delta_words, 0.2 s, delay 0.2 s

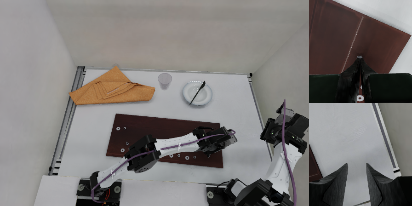R 514 826 324, 23 77 59, 93 1 -37, 31. L 282 950 294, 51 84 17, 31 0 -95, 3. Camera 995, 0 86 51, 100 0 0

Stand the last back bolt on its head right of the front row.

R right 0 tipaway 0 open 1 L right 2 down 2 near 1 tipaway 0 close 3
